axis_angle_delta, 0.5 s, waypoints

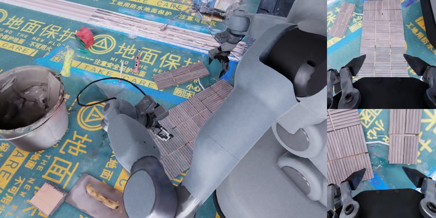R 474 -163 47, 5 25 -97, 99 -16 1, 101. L 280 278 169, 0 -57 -82, -100 0 0, 101. Camera -135 568 1054, 46 -31 -83, -56 -83 0

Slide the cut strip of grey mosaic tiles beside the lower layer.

right position: 5.3 1.7 -0.4; rotation: 0.65 0.04 -0.76 3.6
left position: -0.1 0.0 0.0; rotation: -0.57 -0.42 0.70 0.2
